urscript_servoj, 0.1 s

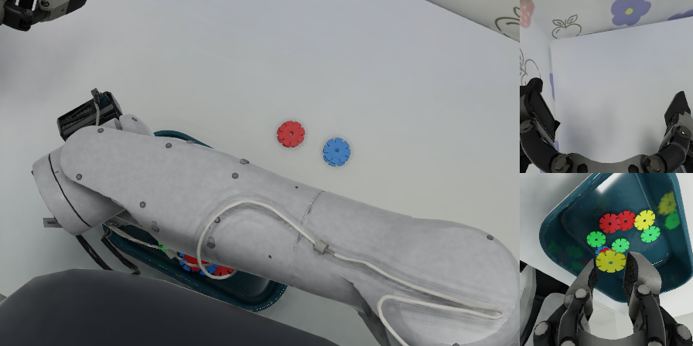R joints -8 -107 -17 -70 -7 42 76, 280 148 105, 7 -6 -100, 77 -62 10, 30. L joints 82 -84 -117 -118 62 -34 -70, 460 349 243, 79 -20 -58, -26 -96 -3, 121. Camera 193 -10 1037, 17 7 -98, 37 -93 0
servoj([-0.1412, -1.8697, -0.2937, -1.2271, -0.1151, 0.7326, 1.3232]) # right
rq_move(191) # right
servoj([1.4344, -1.4690, -2.0358, -2.0549, 1.0778, -0.5937, -1.2211]) # left
rq_move(0) # left

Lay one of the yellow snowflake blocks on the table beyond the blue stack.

servoj([-0.1216, -1.8389, -0.2892, -1.2645, -0.1126, 0.7331, 1.3292]) # right
rq_move(205) # right
